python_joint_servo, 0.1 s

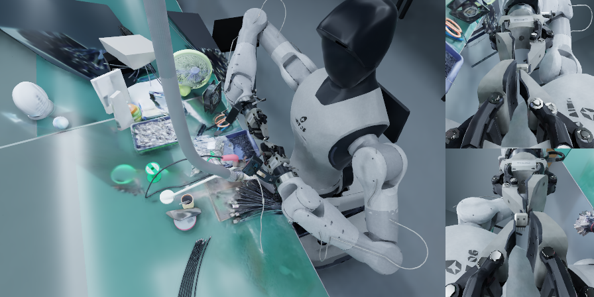R joints 51 -26 -58 -135 70 -30 21, 262 -6 287, 0 100 0, 46 0 -89, 10. L joints 80 -48 -77 -133 -36 6 -53, 268 18 287, 0 -100 0, -46 -1 89, 0. Camera 621 552 1121, -20 -55 -81, -94 34 0
right.servo_j([0.883, -0.458, -1.019, -2.351, 1.225, -0.517, 0.365])
right.gripper.move(0.010)
left.servo_j([1.399, -0.837, -1.346, -2.318, -0.634, 0.113, -0.927])
left.gripper.move(0.000)

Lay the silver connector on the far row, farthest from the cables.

right.gripper.move(0.000)
left.servo_j([1.404, -0.837, -1.351, -2.324, -0.636, 0.111, -0.926])
